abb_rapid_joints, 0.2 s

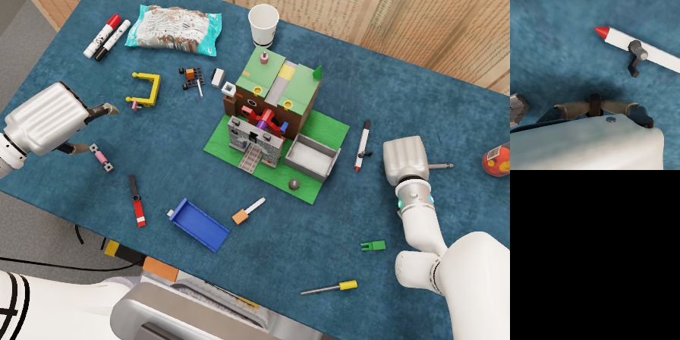R joints 60 -103 -28 -53 -37 59 -23, 482 -255 12, 10 -19 -98, 89 46 0, 13, tips -4 78 123, -2 116 129, -9 86 77, -27 86 72, -46 90 69. L joints 7 -61 -13 -100 118 71 21, 259 326 186, 34 -16 -93, 84 -39 37, 82, tips -3 48 136, -2 147 144, 10 86 85, 28 87 81, 46 93 78. Camera 132 -46 767, 28 11 -95, 39 -92 0
T_ROB_R: MoveAbsJ [59.7,-102.8,-27.5,-53.2,-37.1,59.0,-22.6], vmax, fine, tool0;
T_ROB_R: g_MoveTo 12.8;
T_ROB_R: Set_thumb [-3.9,77.9,123.2];
T_ROB_R: Set_index [-1.8,116.4,129.2];
T_ROB_R: Set_middle [-8.9,86.0,77.1];
T_ROB_R: Set_ring [-26.8,85.6,72.1];
T_ROB_R: Set_little [-45.8,90.4,68.8];
T_ROB_L: MoveAbsJ [7.1,-61.3,-12.9,-99.9,117.6,70.9,20.7], vmax, fine, tool0;
T_ROB_L: g_MoveTo 82.4;
T_ROB_L: Set_thumb [-2.9,47.8,135.5];
T_ROB_L: Set_index [-2.2,147.0,143.8];
T_ROB_L: Set_middle [9.7,85.8,85.1];
T_ROB_L: Set_ring [27.7,87.1,80.6];
T_ROB_L: Set_little [46.3,93.3,77.9];

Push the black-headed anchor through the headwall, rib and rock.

T_ROB_R: MoveAbsJ [62.6,-97.2,-27.2,-62.5,-36.5,61.4,-24.5], vmax, fine, tool0;
T_ROB_R: g_MoveTo 0.0;
T_ROB_R: Set_middle [-8.9,86.0,77.0];
T_ROB_L: g_MoveTo 89.1;
T_ROB_L: Set_thumb [-3.0,48.0,135.6];
T_ROB_L: Set_index [-2.2,146.7,143.8];
